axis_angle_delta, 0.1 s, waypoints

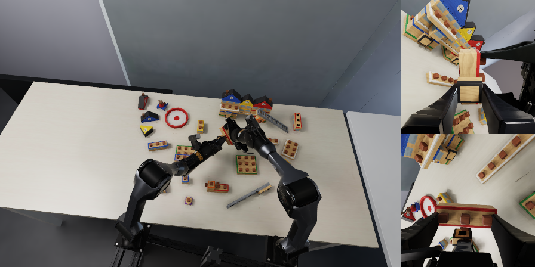R 435 -60 149, 50 27 -83, -61 -57 -55, 77. L 412 -16 128, 73 -68 -8, -33 -45 83, 31. Camera -120 43 1056, 51 3 -86, 10 -99 3

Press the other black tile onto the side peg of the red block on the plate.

right rotation: -0.91 -0.34 0.23 0.2; gripper: 6.6
left position: 0.3 -1.0 -0.2; rotation: 0.09 1.00 0.02 1.1; gripper: 2.0
